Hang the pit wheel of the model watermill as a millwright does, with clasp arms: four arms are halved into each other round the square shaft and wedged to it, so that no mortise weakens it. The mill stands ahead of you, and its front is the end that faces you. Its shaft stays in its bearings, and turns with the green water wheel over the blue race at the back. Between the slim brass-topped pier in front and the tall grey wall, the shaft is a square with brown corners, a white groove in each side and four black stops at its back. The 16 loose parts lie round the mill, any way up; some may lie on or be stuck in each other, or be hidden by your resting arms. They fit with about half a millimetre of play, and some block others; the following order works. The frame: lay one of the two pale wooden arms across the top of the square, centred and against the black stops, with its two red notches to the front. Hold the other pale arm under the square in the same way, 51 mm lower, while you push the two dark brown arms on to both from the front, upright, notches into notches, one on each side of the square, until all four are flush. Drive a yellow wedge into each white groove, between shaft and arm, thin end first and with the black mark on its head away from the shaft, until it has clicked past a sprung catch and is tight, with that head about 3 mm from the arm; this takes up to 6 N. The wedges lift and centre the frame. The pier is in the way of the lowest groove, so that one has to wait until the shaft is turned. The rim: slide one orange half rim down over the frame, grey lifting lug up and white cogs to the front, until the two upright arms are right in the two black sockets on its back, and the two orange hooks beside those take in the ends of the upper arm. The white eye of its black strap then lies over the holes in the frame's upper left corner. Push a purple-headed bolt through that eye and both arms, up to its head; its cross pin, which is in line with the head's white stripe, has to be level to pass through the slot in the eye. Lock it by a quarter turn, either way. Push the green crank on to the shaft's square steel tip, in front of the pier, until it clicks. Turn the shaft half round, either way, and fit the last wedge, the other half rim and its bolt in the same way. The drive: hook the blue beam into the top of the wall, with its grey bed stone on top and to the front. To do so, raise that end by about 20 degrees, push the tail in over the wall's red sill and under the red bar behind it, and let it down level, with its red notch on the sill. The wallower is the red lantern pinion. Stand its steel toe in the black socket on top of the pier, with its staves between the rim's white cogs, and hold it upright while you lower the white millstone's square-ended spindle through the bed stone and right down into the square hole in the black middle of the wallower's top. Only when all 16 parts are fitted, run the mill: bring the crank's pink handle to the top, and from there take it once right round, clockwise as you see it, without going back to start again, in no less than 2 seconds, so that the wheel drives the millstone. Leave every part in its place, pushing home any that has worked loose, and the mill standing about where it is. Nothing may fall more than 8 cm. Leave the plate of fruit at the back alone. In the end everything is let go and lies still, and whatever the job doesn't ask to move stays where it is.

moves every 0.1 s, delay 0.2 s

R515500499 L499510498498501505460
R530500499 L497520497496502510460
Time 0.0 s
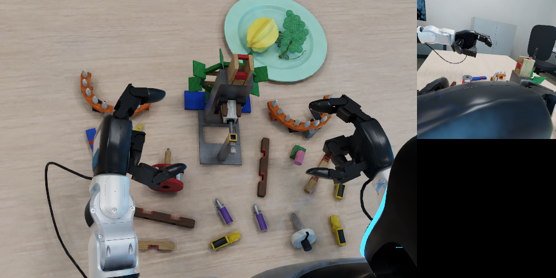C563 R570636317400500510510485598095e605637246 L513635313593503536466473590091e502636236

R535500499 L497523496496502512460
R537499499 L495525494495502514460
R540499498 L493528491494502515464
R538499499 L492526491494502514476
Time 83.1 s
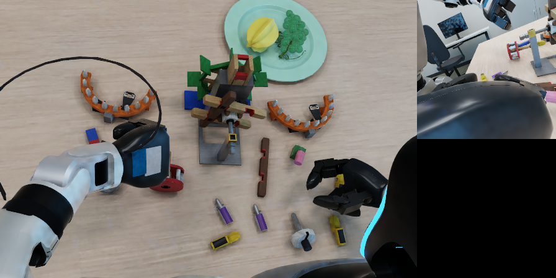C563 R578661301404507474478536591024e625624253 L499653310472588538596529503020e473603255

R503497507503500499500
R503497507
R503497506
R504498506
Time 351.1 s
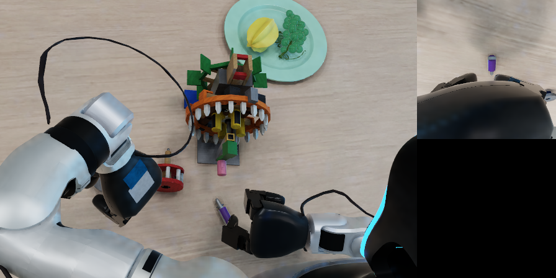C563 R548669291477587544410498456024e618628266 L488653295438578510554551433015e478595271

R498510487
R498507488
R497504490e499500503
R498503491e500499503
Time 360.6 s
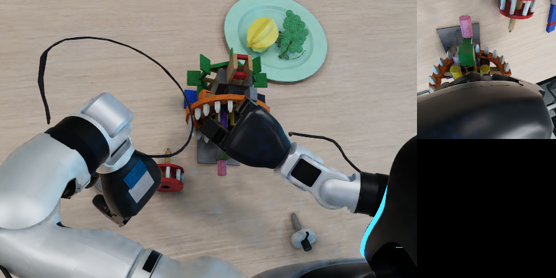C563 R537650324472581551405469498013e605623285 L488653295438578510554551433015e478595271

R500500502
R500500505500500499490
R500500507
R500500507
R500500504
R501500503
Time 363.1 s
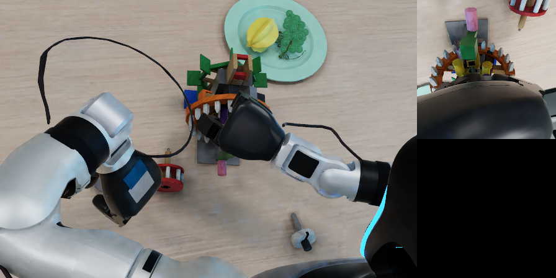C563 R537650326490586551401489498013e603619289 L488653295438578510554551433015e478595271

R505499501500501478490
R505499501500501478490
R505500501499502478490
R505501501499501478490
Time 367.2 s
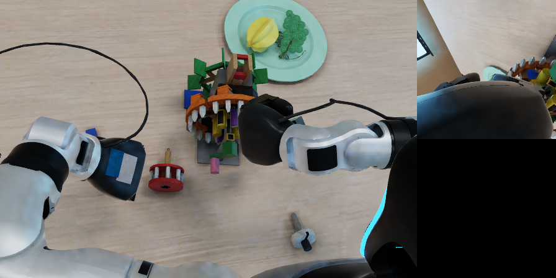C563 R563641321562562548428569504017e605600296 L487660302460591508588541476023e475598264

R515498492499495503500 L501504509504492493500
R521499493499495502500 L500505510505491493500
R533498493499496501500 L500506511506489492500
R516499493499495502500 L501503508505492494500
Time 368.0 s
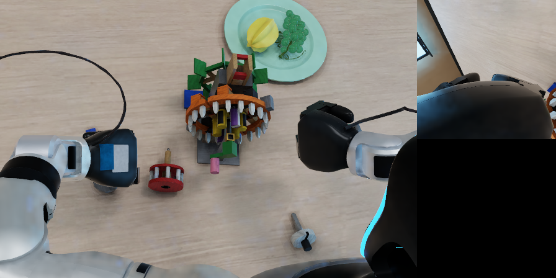C563 R585639320561562549427569504017e624593284 L487664307471595512596529499024e475602263

R516500494499495502500 L499503508505492494500
R523501494498496502500 L500504508505491493500
R534500494498498501500 L499506509506489492500
R518502495498496501500 L499503507504492494500
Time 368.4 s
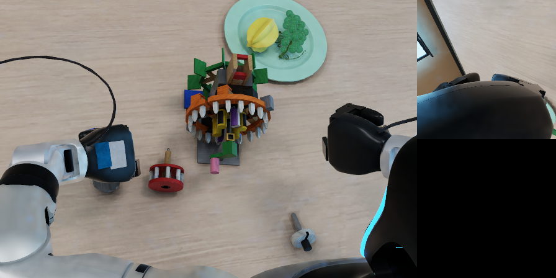C563 R596637319561562550427568504017e630588275 L487666310477596514597522510024e476605263

R516502495498496501500 L499502506504493495500
R516503494497497501500 L499502505504494495500
R520502493 L500503504504493494500
R515504494498498501500 L500502504504494495500
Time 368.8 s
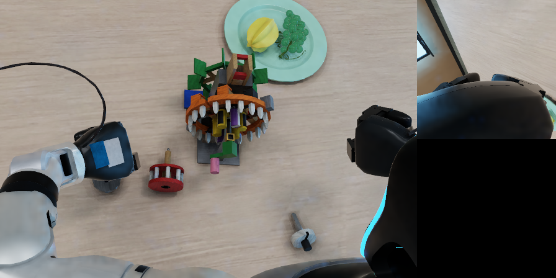C563 R604636319560562551427568503017e632584267 L487667312481597517597515519024e476608262

R512504495498498501500 L500502503503495496500
R509504496498498502500 L500501503502496497500
R507503496498499502500 L499501502502497497500
R505504496 L500501501502497497500
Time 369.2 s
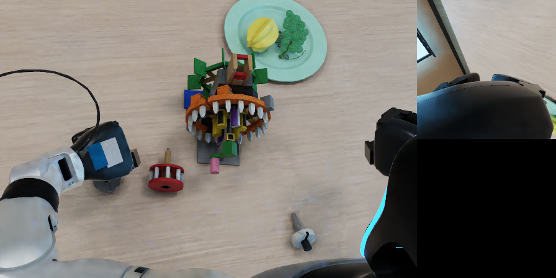C563 R610636318559562551427568502017e633581263 L487668313484597519596511525024e477609262

R502504496 L499503502503494496500
R499504496 L500505503504491493500
R499504496 L499507504506489492500
R498504496 L498504504505492494500
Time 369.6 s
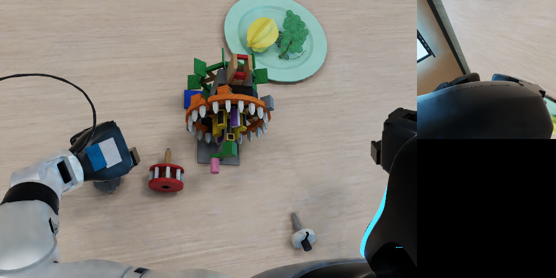C563 R612636318559562551427568503017e633581262 L487670313487597521595506531024e477611261

R498504496 L498500503503496497500
R498503497 L499499502
R498502498
R499502499
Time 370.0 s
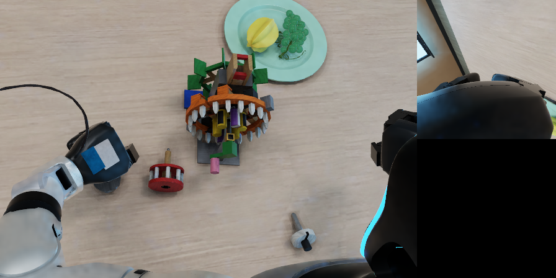C563 R612636318559563551426568502017e633580262 L487671314490596524593500537024e478613261

hold
hold
hold
hold
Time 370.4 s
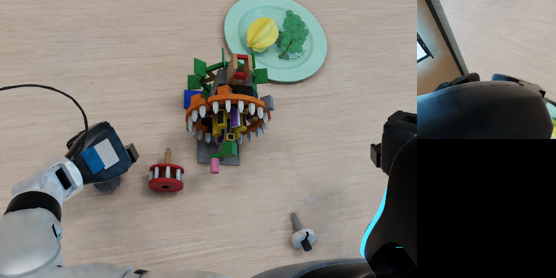C563 R612637317559563550426567501017e633580262 L487671314491596525593500537024e478614261

hold
L499507501
L498512502
L497515502
L496514500
L496512500
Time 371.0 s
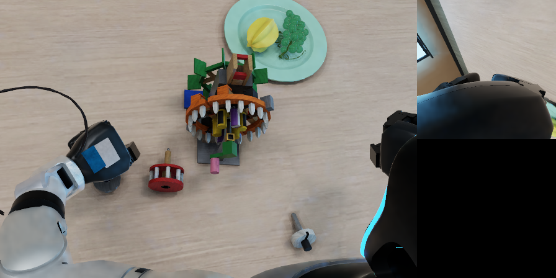C563 R612637317559563550426567501017e633581262 L487673315492596526592497538024e480616262

L496511500
L497510499
L497509499
L497508499
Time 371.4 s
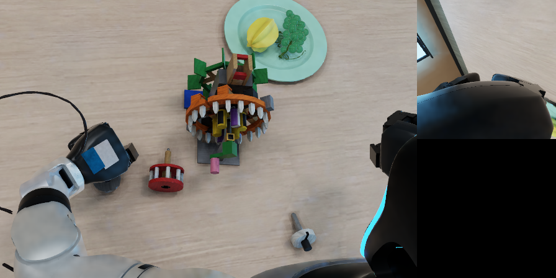C563 R612637317559563550426567501017e633581262 L487677316492596526592498538024e483619265

L498507499
L498505497
L499503497
L500502498
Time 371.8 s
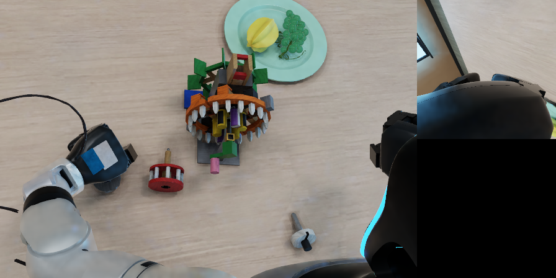C563 R612637317559563550426567501017e633581262 L486679317491596526592498538024e485620267

L499502498499501502475
L499502498499501502475
L499501498499501501485
L499501499499500501487
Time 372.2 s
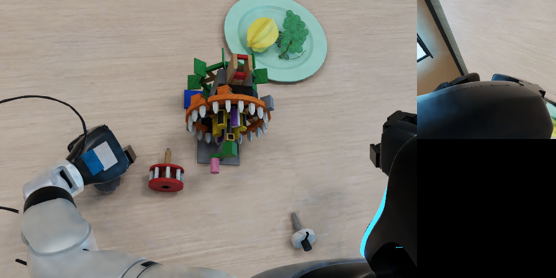C563 R612637317559563550426567501017e633581262 L486679316491596525592498538017e485620267

L499501499499500501487
L499501499499500501487
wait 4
L500489499
L500477499
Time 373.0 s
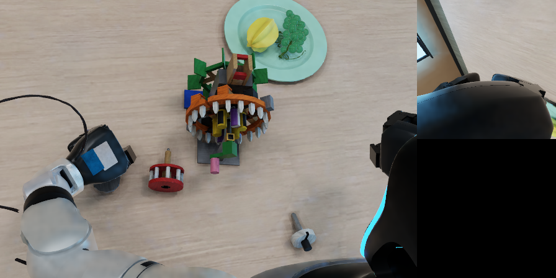C563 R612637317559563550426567501017e633581262 L485679316489596524593501538017e483618265

L508461501501501496490
L517450506503502492490
L528446506503506487490
L539446505502509483490
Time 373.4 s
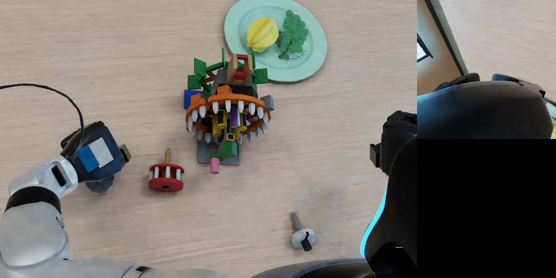C563 R612637317559563550426567501017e633581262 L484669315487597522593504537017e478612262

L546451503500512481490
L549454502499514482490
L552457500497516485490
L553457498495517488490
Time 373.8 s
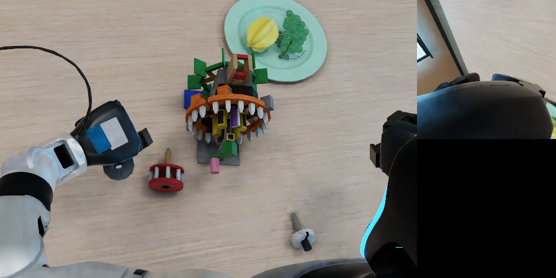C563 R612637317559563550426567501017e633581262 L497653315507598521596488526017e475604261

L554457496493517492490
L554458495491516495490
L556459494490514500490
L556459493490511503490
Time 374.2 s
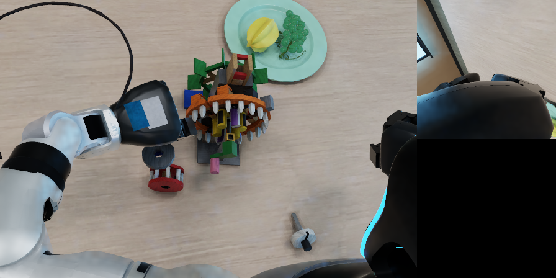C563 R612637317559563550426567501017e633581262 L514640315516598510598483508017e476601266

L555461496490507507490
L555462500490504508490
L540474508493500506490
L524487511495498502490
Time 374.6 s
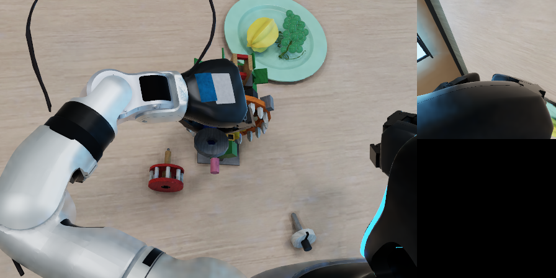C563 R612637317559563550426567501017e633581262 L533627316506600497600494498017e481599275

L512495514497498500490
L511493515
L510492512500499498490
L510492510
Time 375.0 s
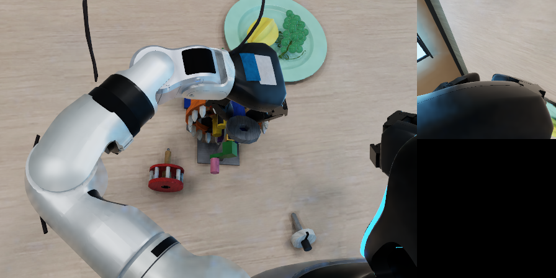C563 R612637317559563550426567501017e633581262 L538626320500600491600500500017e487598283

L510491509
L510491510502500497490
L510491510
L509491508502500498490
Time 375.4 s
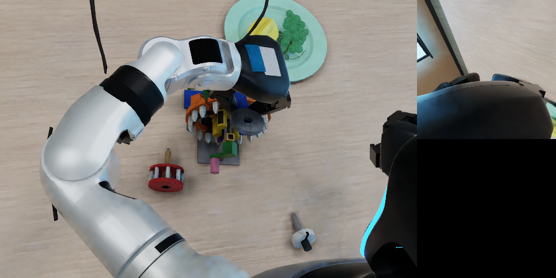C563 R612637317559563550426567501017e633581262 L540627323499600490600501501017e489598286

L507491505502500497490
L506491503502500497490
L507490502502501496490
L507490502502501496490
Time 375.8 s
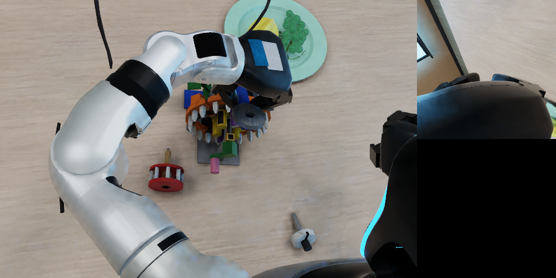C563 R612637317559563550426567501017e633581262 L540627324498599490600503501017e491598287

L507490502502501496490
L506492502501501496490
L504494501501500497490
L502496501
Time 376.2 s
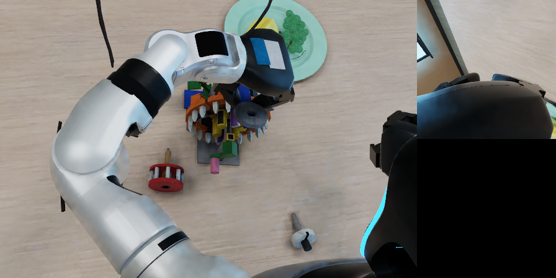C563 R612637317559563550426567501017e633581262 L541625324499600491600501501017e491598287

L501498500
hold
hold
hold
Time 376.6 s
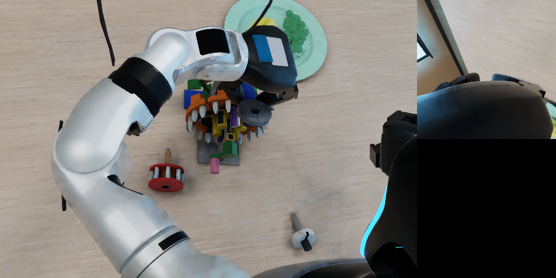C563 R612637317559563550426567501017e633581262 L541625324501600492600499501017e491598287

hold
L500500502
L501500505502500499490
L501501507
L500503507
L500504507
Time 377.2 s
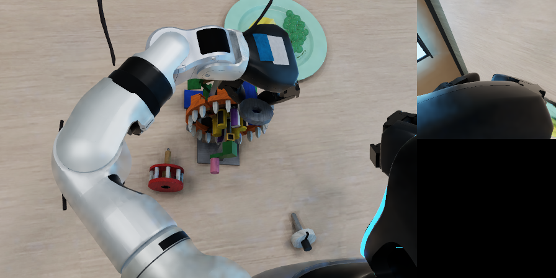C563 R612637317559563550426567501017e633581262 L542624325502600493600498501017e492598287

L499504507
L500506508
L500507509
L500508510500497501490
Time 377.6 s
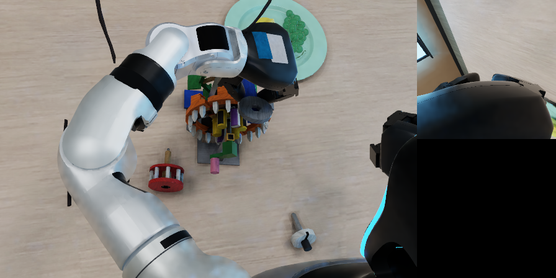C563 R612637317559563550426567501017e633581262 L542625326502600493600498498017e493598288

L499508510500497502490
L498507508500497502490
L498504503
L498503501
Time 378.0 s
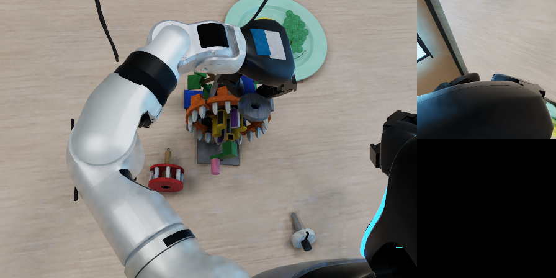C563 R612637317559563550426567501017e633581262 L542627329503600493600497501017e495599289

L499503500
L499503500
L499503501
L498503501
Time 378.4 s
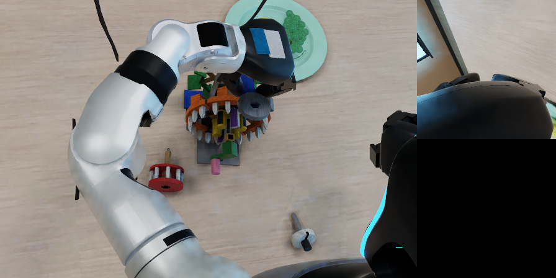C563 R612637317559563550426567501017e633581262 L542627329503600493600497501017e495599289

L499502500
hold
hold
L498501501494502501490
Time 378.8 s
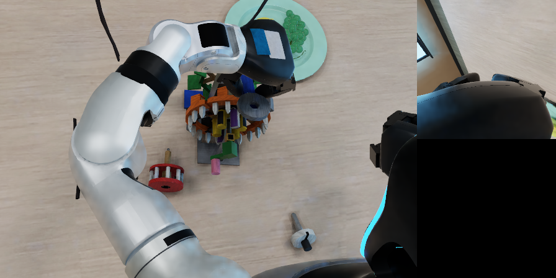C563 R612637317559563550426567501017e633581262 L542627329501600493600499500017e496598290

L498502501489505502490
L499501500490504501490
L499500499494502499490
L500500498
hold
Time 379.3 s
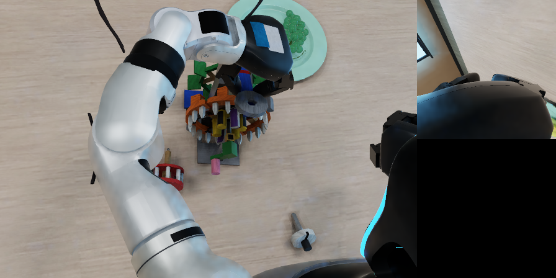C563 R612637317559563550426567501017e633581262 L541628330499599484600500497017e500597292

hold
hold
hold
hold
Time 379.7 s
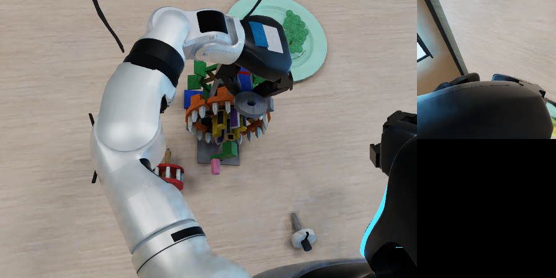C563 R612637317559563550426567501017e633581262 L541628330499599483600500497017e500597292

L501500502
L501501505499500500490
L501502508498499500490
L500504509
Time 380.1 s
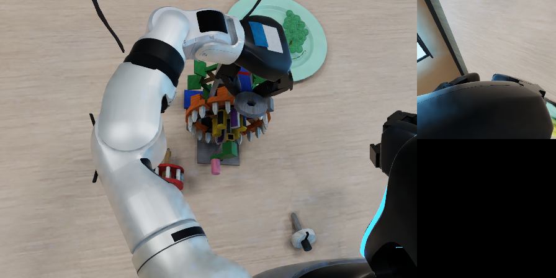C563 R612637317559563550426567501017e633581262 L541628331500598482600500497017e502597293

L499504508498499500490
L499504508497500500490
L498505504503500500490
L496507500508499501490
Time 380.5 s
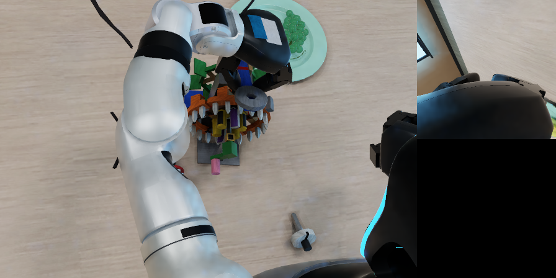C563 R612637317559563550426567501017e633581262 L542629334501598480600499498017e505596294

L500507498513500500490
L501507497514500502490
L501507498515500502490
L501506498516500501490
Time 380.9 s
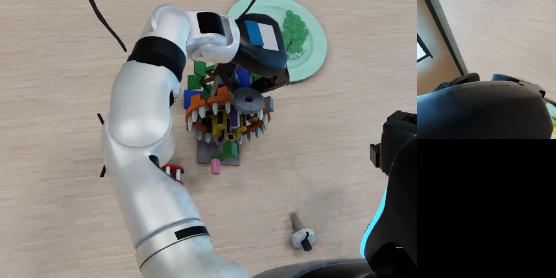C563 R612637317559563550426567501017e633581262 L541631333501600491600499498017e501598292

L501505499516500501490
L500505500516500500490
L500503500511500500490
L501501501506500500490
